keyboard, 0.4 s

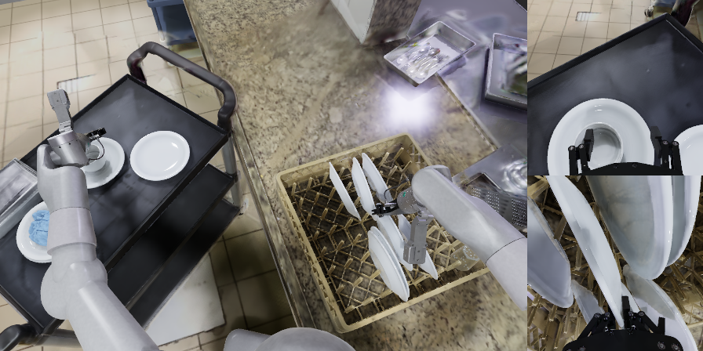R 332 859 358, -8 98 19, -99 -7 -8, 8. L -547 852 617, -31 68 67, 91 -1 42, 69. Camera 1041, 0 87 49, 100 0 0

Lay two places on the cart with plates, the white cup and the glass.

R> d2 x5
